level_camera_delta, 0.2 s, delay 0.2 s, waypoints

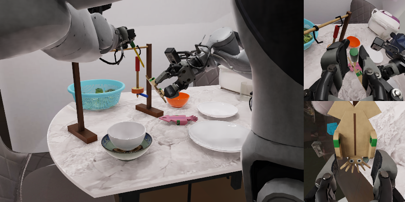R 34 225 796, -84 54 -7, 48 79 38, 60. L -72 63 796, 29 8 95, 90 -35 -25, 13. Camera 407, 0 32 95, 100 0 0

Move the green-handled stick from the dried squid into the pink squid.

R545520497520473486485 L500500500500500499487
